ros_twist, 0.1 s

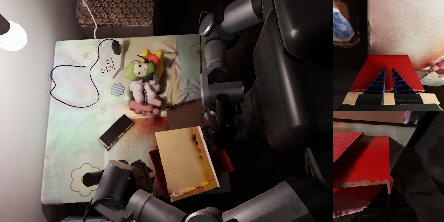R 110 103 91, -13 43 -89, -95 -30 -1, 3. L 387 185 88, -27 -9 -96, 30 -95 0, 21. Camera 331 194 956, -2 -28 -96, -100 6 0

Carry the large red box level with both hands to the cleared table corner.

right_twist: {linear: {x: 0.000, y: 0.000, z: 0.000}, angular: {x: 0.00, y: 0.00, z: 0.00}}
right_gripper: {position: 0.000}
left_twist: {linear: {x: 0.000, y: 0.000, z: 0.000}, angular: {x: 0.00, y: 0.00, z: 0.00}}
left_gripper: {position: 0.020}
